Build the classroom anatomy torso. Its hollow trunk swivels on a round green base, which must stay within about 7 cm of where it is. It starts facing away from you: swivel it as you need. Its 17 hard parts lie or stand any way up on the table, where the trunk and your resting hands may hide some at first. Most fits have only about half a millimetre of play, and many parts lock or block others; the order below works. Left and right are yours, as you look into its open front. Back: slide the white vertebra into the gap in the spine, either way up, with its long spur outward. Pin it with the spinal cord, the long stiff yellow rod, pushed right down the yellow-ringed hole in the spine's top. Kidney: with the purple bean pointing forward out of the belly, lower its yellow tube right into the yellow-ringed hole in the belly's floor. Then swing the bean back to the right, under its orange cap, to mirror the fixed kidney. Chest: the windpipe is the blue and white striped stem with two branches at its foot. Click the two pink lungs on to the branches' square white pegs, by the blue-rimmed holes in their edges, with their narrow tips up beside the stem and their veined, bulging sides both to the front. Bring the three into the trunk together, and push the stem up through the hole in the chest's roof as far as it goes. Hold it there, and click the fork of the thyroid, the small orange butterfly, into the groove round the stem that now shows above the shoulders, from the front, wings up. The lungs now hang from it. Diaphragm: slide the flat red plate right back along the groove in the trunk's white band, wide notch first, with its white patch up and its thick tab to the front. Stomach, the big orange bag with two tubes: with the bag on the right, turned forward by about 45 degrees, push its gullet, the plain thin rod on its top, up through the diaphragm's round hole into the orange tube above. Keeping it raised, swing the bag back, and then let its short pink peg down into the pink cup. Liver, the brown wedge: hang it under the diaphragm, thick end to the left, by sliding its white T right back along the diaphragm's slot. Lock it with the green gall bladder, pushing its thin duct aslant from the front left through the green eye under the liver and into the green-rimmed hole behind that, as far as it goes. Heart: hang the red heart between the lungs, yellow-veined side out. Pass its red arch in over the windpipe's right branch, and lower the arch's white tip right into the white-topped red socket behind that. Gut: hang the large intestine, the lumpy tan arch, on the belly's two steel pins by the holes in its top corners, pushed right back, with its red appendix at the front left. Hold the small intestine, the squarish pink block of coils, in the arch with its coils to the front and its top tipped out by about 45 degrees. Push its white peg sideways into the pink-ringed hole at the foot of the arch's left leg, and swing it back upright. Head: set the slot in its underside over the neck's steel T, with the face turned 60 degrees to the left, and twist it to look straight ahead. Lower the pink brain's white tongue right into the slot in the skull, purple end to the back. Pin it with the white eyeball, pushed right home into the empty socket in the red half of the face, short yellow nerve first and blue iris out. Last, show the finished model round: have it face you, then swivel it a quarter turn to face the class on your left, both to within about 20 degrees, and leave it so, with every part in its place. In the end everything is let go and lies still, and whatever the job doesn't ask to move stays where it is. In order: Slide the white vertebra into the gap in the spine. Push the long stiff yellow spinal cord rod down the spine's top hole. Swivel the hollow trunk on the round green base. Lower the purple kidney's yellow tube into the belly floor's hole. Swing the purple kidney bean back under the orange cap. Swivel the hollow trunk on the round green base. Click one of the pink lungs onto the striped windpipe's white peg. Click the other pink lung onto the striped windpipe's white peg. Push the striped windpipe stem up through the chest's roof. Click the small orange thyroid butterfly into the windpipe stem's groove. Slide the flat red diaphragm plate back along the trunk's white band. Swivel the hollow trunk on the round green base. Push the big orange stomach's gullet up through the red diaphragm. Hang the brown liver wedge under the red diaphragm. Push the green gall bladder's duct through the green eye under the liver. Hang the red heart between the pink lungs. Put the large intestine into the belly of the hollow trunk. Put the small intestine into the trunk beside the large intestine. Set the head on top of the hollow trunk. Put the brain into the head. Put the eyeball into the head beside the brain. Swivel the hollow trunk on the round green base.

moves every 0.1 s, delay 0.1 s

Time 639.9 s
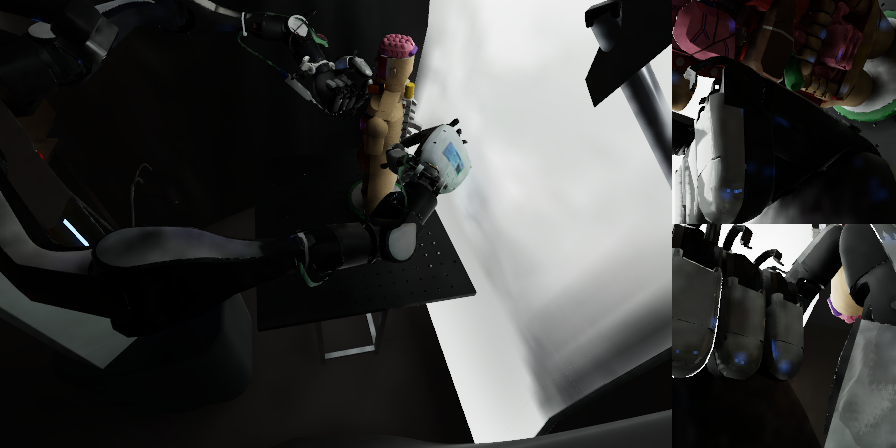C549 R527598383450481585415529457000 L517594441594470482516583446000

R488499500500507500500 L471487511500508500540
R487499499501504502500 L476489509500507501540
R485499498501506502500 L475489512501507501540
R483500499500510500500 L470487511501509500535
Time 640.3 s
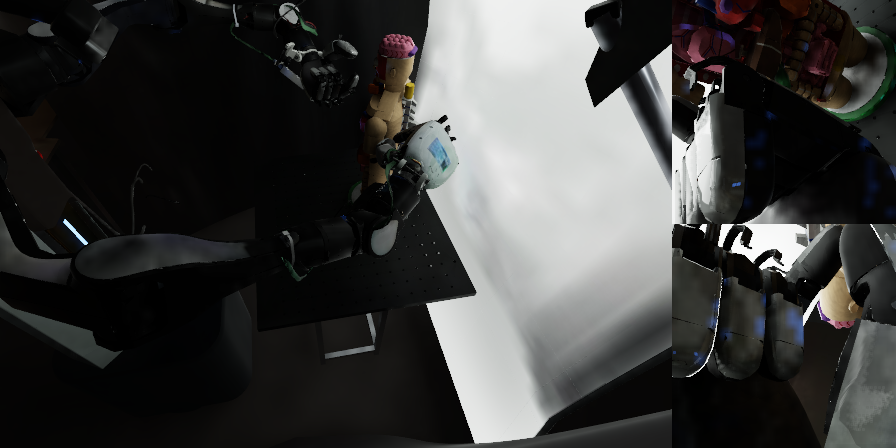C549 R523598386456481588412530463000 L508589444592470473510583445034

R482498501501507502500 L476490508500506500525
R479497504502506503500 L475490511500506500516
R480498505501509501500 L469488511501509500510
R480498506502505502500 L476490508500507501507
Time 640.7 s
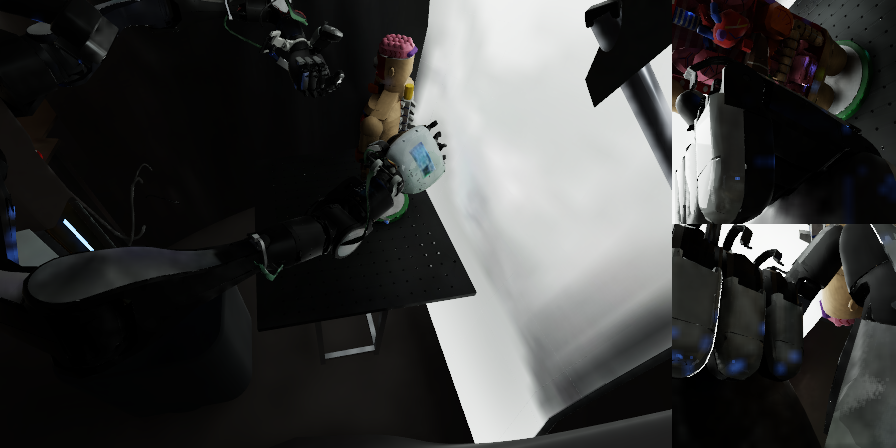C549 R520598384470482594408530476000 L498585447588470464505583444058

R478498509502505502500 L489496507500502501506
R479499510501510500500 L496500503501500500505
R475497514502511501500 L498500501
R473498519502509502500 L498501501
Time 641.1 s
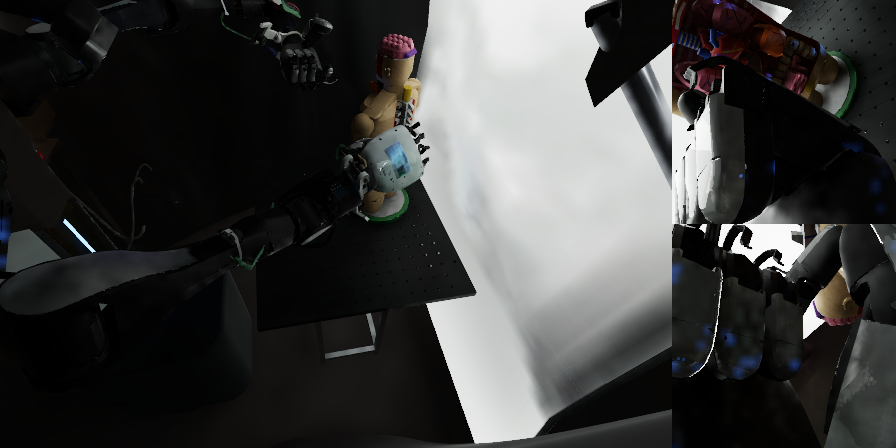C549 R515598386484482597405531490000 L494582448587470461503583444060

R479498516502504502500 L498501501
R482498516502503501500 L498502501
R486498514501506500500 L498501501
R485498515501506501500
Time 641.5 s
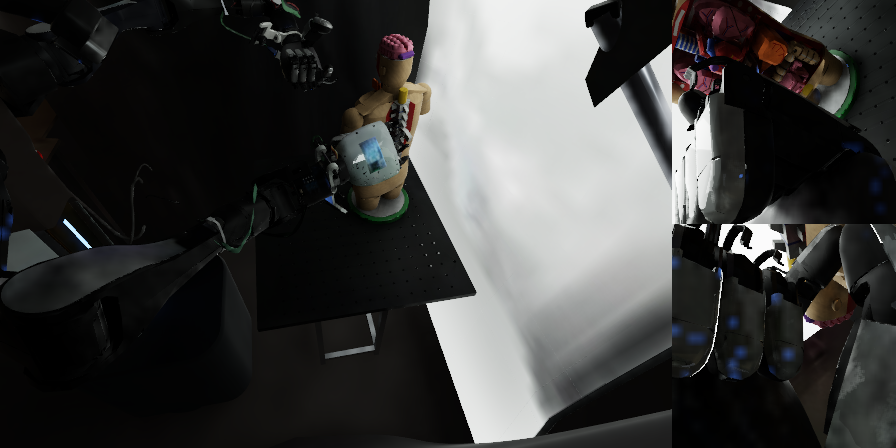C549 R509598390495481598405530501000 L494582449587470461503583444060

R486498514
R488498514501500501500
R491499512501502500500
R491498511501502500500
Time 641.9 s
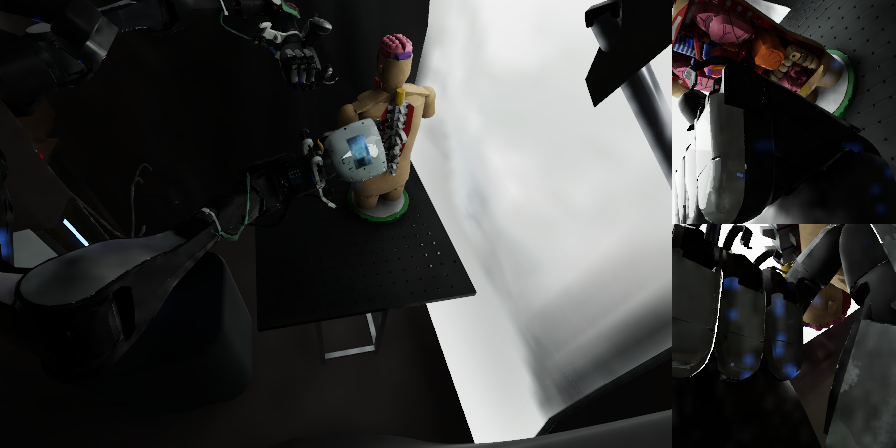C549 R507598393502481598405529508000 L494583449587471460503583444060

R490499512501502500500
R490499513501502500500
R490499513501502500500
R492499510
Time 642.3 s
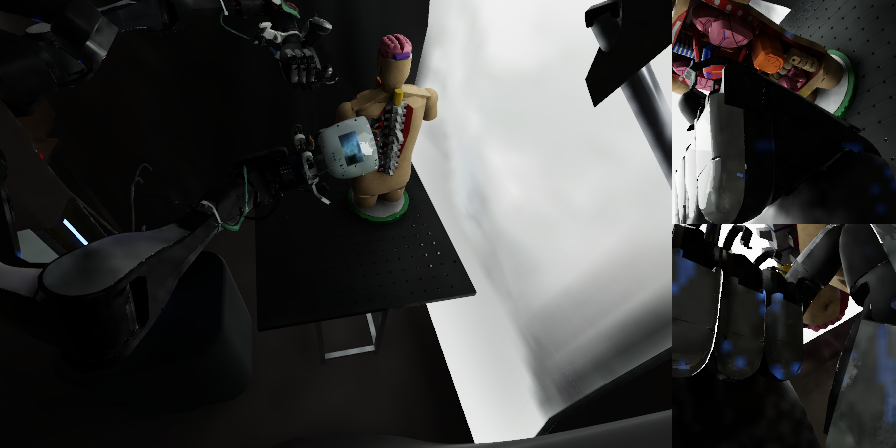C549 R506598395508481598405529514000 L494583449587470460503583444060

R493498508
R495499506
R495499505
R495499505
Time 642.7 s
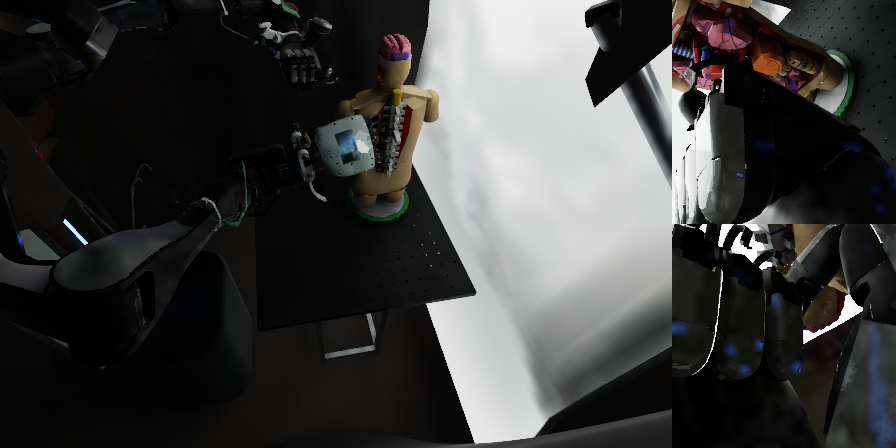C549 R505598396510480598406529515000 L494583449587471460503583444060

R495499505
R496499504
R498499503
R499499502
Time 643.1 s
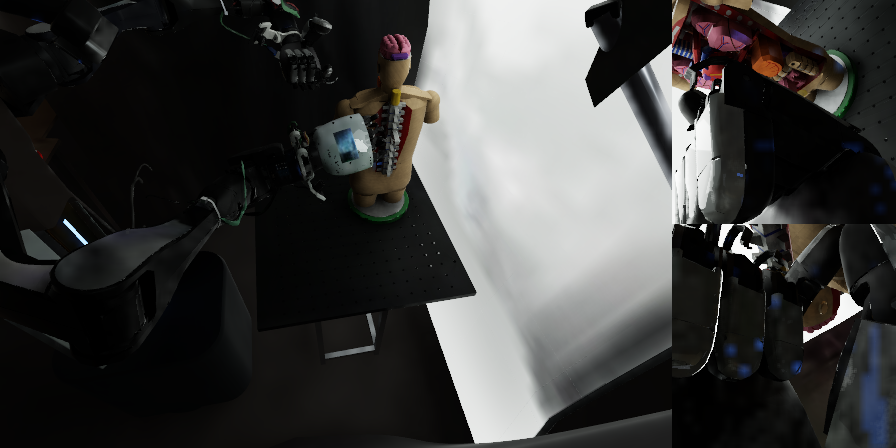C549 R504598397509480598405529514000 L494583449587471460503583444061

hold
hold
hold
R499500491
R497499482
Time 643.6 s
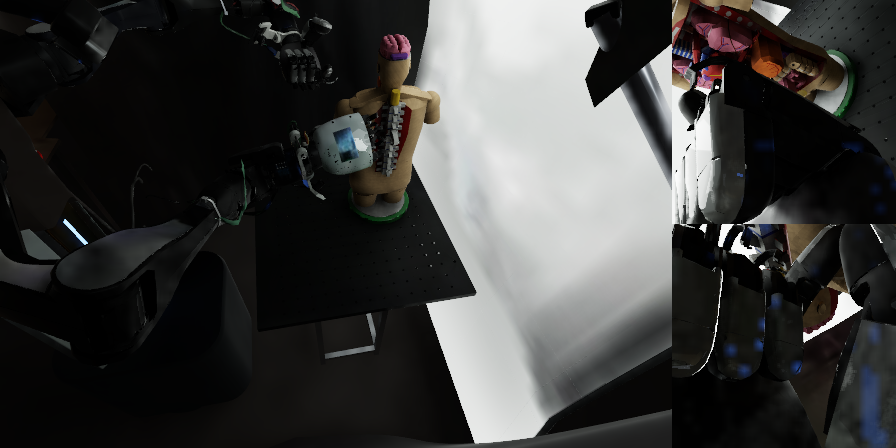C549 R503598397508480598405529513000 L494583449587471460503583444061

R496501476
R499503472
R496500466499503500540
R490497463499503500540
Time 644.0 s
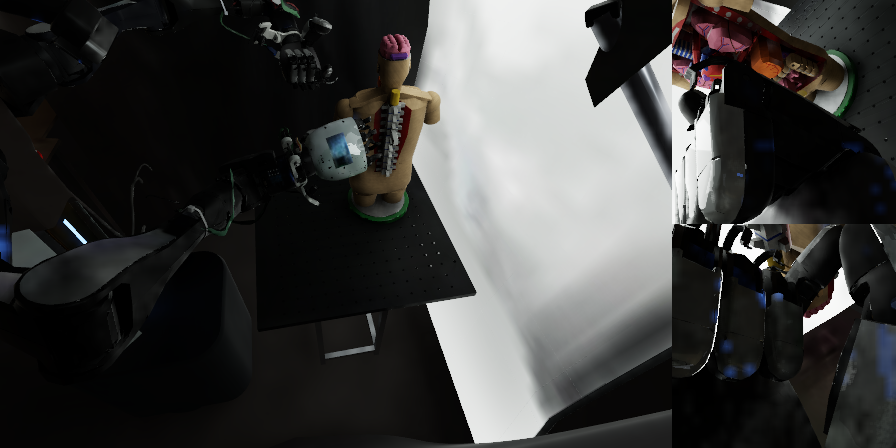C549 R500597392505479598405529511003 L494583449587471460503583444061

R494498473499503500540
R494498475499503500540
R493497475499502500538
R491498476499502500528
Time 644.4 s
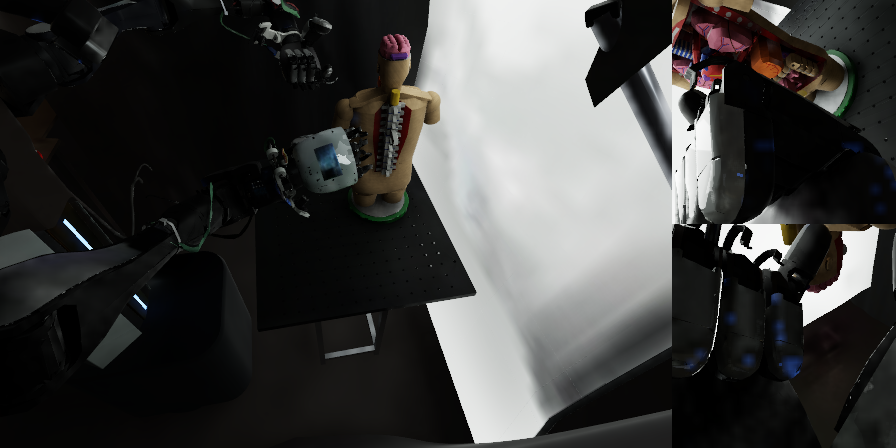C549 R495596384505479598405529511043 L494583449587471460503583444061

R499499480499503500518
R500499482499503500511
R499498484499502500507
R498499484499502500505
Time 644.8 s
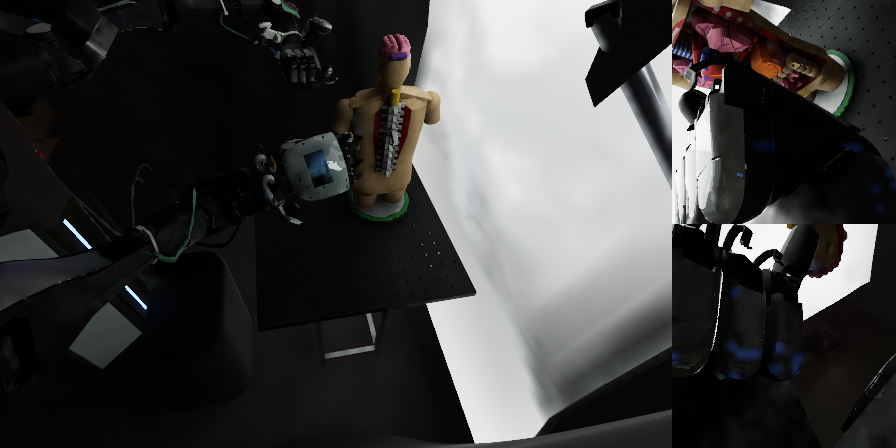C549 R492594379505479598405529511061 L494583449587471460503583444061

R499500485
R500500486
R500500487
R500499487
